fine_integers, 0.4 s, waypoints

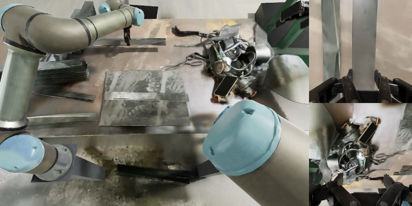R 375 -501 434, 48 1 -88, 2 100 3, 88. L 772 145 66, 0 0 -100, -100 -1 0, 50. Camera -117 -1 747, 50 -3 -87, -3 -100 1
37513,-50104,43391,355,26372,276,8759,77166,14480,6560,-22289,22129,-86,4974

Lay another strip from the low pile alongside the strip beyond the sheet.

37512,-50105,43394,355,26371,275,8760,79211,12702,2573,-22431,22077,48,978
